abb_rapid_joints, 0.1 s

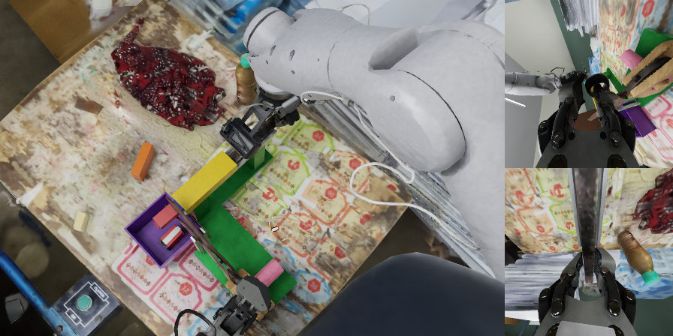R joints 42 -92 -96 -79 -6 -43 -9, 481 -262 140, 0 0 -100, 100 8 0, 20. L joints 3 -45 43 -119 137 23 -16, 259 -30 158, 20 -95 -24, 10 26 -96, 14. Camera 205 23 998, 25 -21 -95, -64 -77 0
T_ROB_R: MoveAbsJ [41.9,-92.2,-96.1,-79.0,-6.4,-43.1,-8.6], vmax, fine, tool0;
T_ROB_R: g_MoveTo 20.1;
T_ROB_L: MoveAbsJ [3.3,-44.8,43.1,-119.2,136.8,23.2,-15.8], vmax, fine, tool0;
T_ROB_L: g_MoveTo 13.6;

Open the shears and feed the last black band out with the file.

T_ROB_R: g_MoveTo 0.0;
T_ROB_L: MoveAbsJ [4.8,-45.5,43.3,-118.1,138.1,23.7,-16.8], vmax, fine, tool0;
T_ROB_L: g_MoveTo 12.7;
